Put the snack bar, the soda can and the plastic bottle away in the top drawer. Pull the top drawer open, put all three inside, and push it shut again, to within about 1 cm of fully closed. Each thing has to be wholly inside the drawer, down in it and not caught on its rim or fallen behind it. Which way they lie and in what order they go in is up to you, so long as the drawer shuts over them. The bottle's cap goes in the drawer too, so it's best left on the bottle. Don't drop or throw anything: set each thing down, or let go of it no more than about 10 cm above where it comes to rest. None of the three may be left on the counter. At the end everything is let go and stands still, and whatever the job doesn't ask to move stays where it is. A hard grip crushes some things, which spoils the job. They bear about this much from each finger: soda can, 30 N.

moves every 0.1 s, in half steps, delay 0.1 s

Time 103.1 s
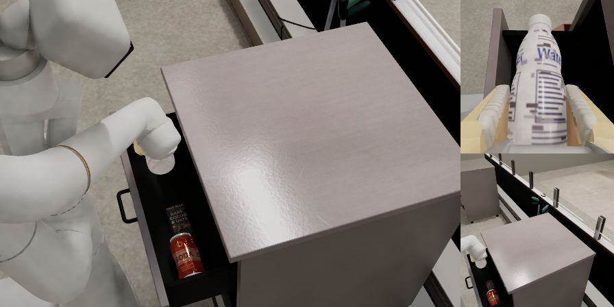C553 R452780471486581558404504472067e400682371

R502530502500498500490
R500524502
R498524502502500498490e510498508
R500526502e512498510
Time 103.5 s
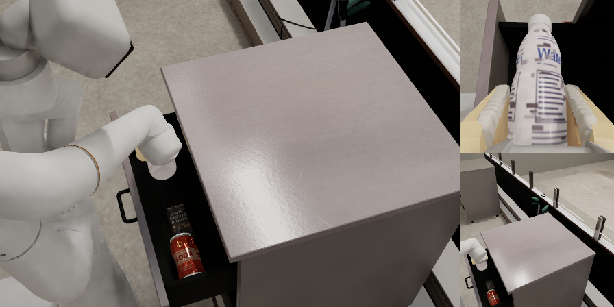C553 R452786471486581558404505471067e403682372

R504530497
R502530500
R500532502
R500532502500500500490
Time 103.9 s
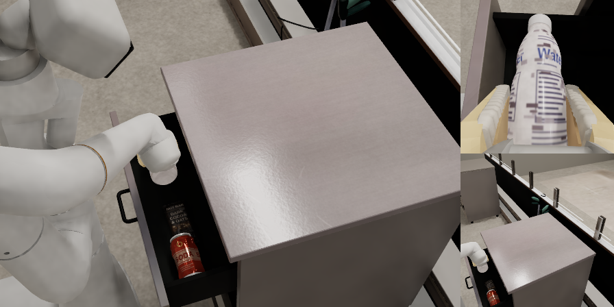C553 R453791471488580558404506472067e406681373

R500532502
R500524500500498498490
R498524500
R500526502
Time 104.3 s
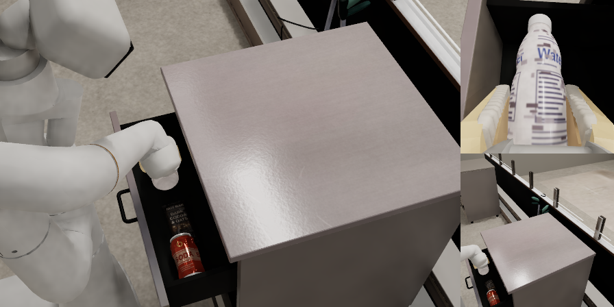C553 R453797471489581558405507471067e411681375

R500530502
R498528502
R498526500
R500522500
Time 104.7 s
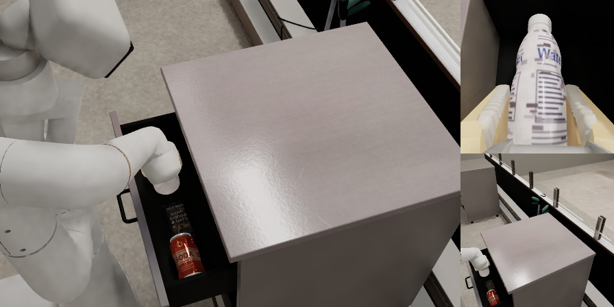C553 R453802472489581558405508471067e416681376

R500520500
R498518502
R498518502
R498516502
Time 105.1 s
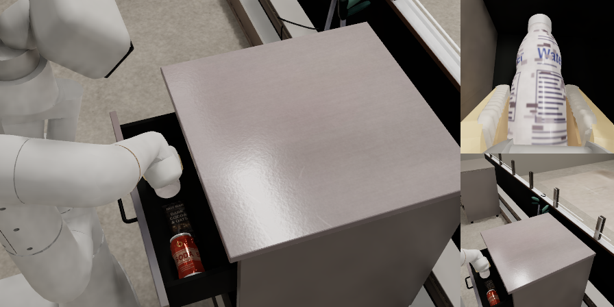C553 R454806472489581558405508471067e421682377

R498512500
R498510500
R500512502
R500512502
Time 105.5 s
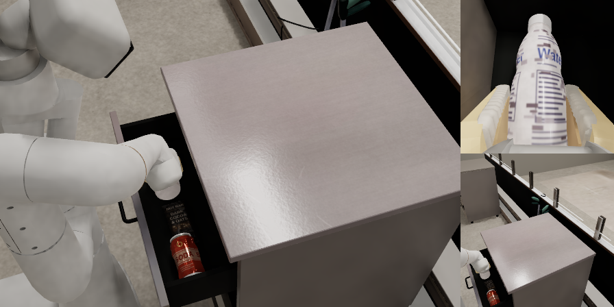C553 R453808472489581558405507471067e423682378

R498510500
R500510500
R500512500
R500512500
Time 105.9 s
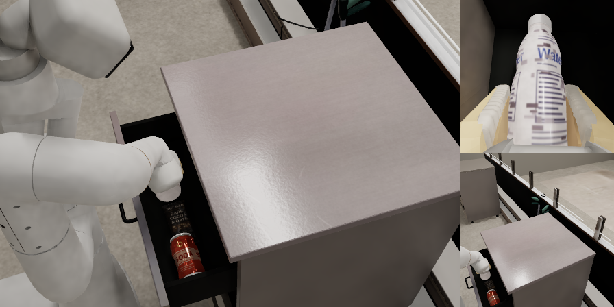C553 R454810472489581558405507471067e426682378

R500510502
R500510502
R500510502
R498512500
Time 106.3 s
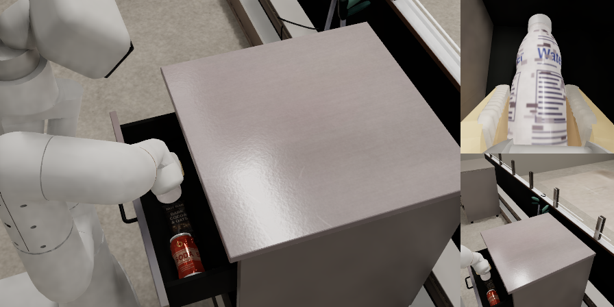C553 R454812472489581558405507471067e428683379

R498508500
R500504500
hold
hold
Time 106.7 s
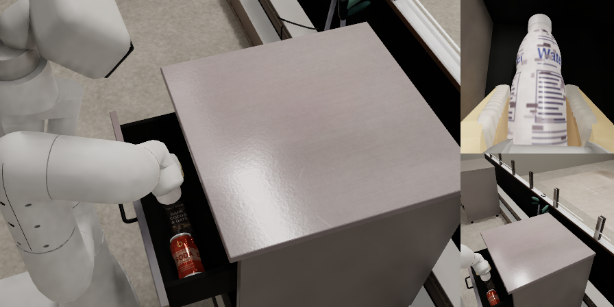C553 R453813472488581558405507471067e430683380

hold
R500502502500500500514
R500500502500500500514
R500500500500500500510
hold
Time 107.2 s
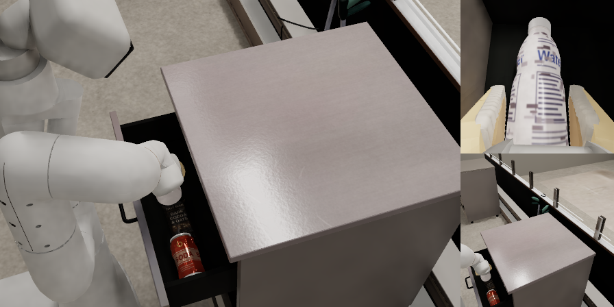C553 R454813472488581558405507471079e430683380

hold
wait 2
R498488500
R498476500
R502468502
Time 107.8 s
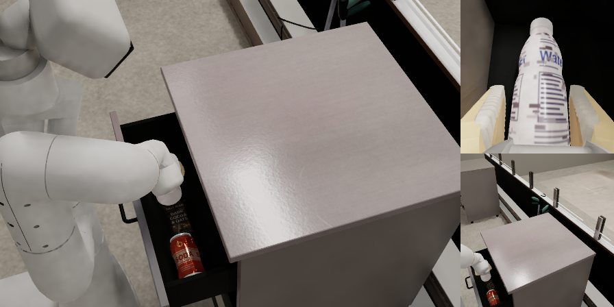C553 R453812472488581558405507470080e429683379

R504468499
R502468500
R502466502
R504466501
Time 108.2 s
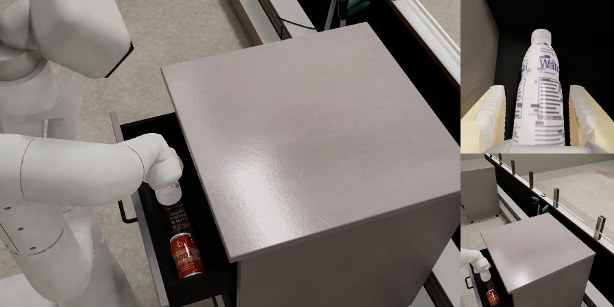C553 R453806471488581558405507470080e421682377

R504468501
R502476500
R503476495500502500482
R504474491500502500482
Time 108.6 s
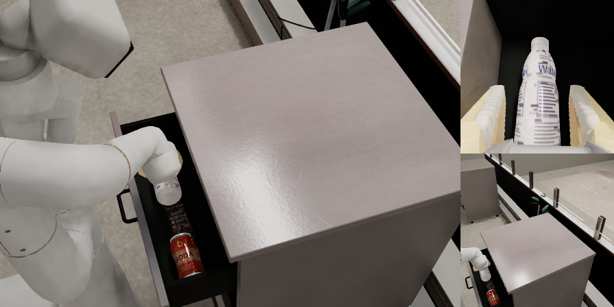C553 R453801471488581558405506470076e415681376

R506470491500502498490
R504470489
R504470491
R506470491500500498500
